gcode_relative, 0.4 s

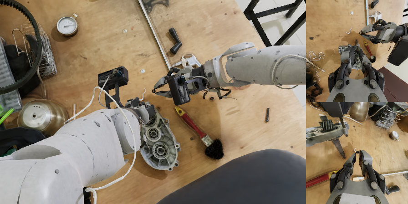R 448 -110 64, 26 87 -42, 95 -14 29, 9. L 402 -48 135, 30 -41 -86, -22 -91 35, 8. Camera 194 28 1017, 23 -11 -97, -44 -90 0

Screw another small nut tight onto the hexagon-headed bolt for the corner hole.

T1 G91 G1 X0.0 Y0.0 Z0.0 A0.0 B0.0 C0.0 S0.0
T2 G91 G1 X3.4 Y-3.7 Z-8.8 A5.8 B-5.9 C-14.0 S0.0
